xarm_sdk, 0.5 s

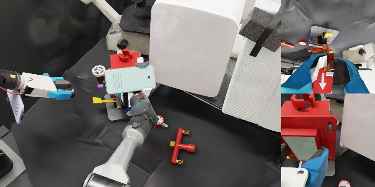R 426 -31 215, 64 58 -50, 67 -74 1, 68. L 315 141 194, 65 -31 -69, 44 90 1, 18. Camera -191 -482 1119, 53 34 -78, 54 -84 0
right.set_servo_cartesian([426.4, -31.3, 214.9, 178.6, -59.7, 43.4])
right.set_gripper_position(430)
left.set_servo_cartesian([315.3, 140.6, 193.9, 179.4, 46.1, 153.3])
left.set_gripper_position(113)

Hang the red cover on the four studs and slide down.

right.set_servo_cartesian([430.3, -28.9, 215.2, 178.8, -60.1, 43.0])
right.set_gripper_position(175)
left.set_servo_cartesian([315.2, 140.5, 193.9, 179.4, 46.1, 153.3])
left.set_gripper_position(111)
